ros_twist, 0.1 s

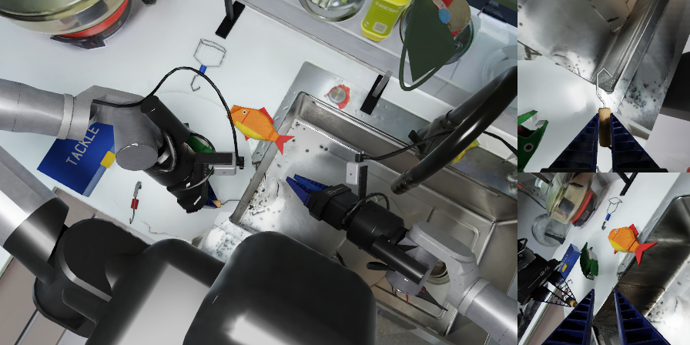R 298 35 285, 21 92 -34, 55 -40 -74, 28. L 180 163 249, -7 -53 -84, -81 -46 36, 16. Camera 116 23 1203, 17 9 -98, 47 -88 0

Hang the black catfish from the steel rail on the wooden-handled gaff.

right_twist: {linear: {x: 0.018, y: 0.006, z: 0.001}, angular: {x: -0.37, y: -1.08, z: 0.34}}
right_gripper: {position: 0.028}
left_twist: {linear: {x: 0.153, y: -0.044, z: 0.027}, angular: {x: 0.16, y: 0.34, z: 1.30}}
left_gripper: {position: 0.000}
